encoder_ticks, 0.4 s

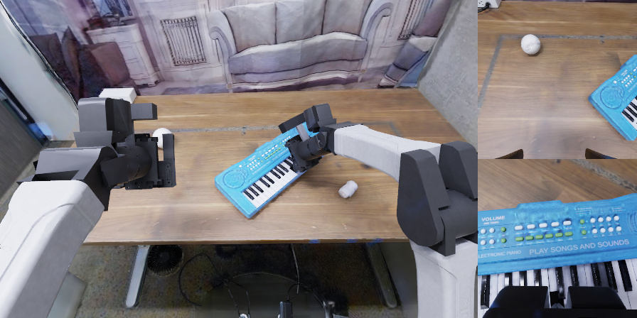R joints 13 126 98 -27 -12 -17, 506 -107 43, 50 33 -80, 56 -83 0, 0. L joints 0 72 72 -43 -1 0, 334 253 226, 73 2 -68, 2 -100 -1, 74. Camera 0 63 634, 69 1 -73, -1 -100 -3
2198,3481,3161,1746,1910,1854,0,2050,2871,2866,1564,2041,2047,74

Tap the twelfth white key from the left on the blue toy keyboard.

2193,3438,3255,1606,1907,1850,0,2050,2871,2866,1564,2041,2047,74
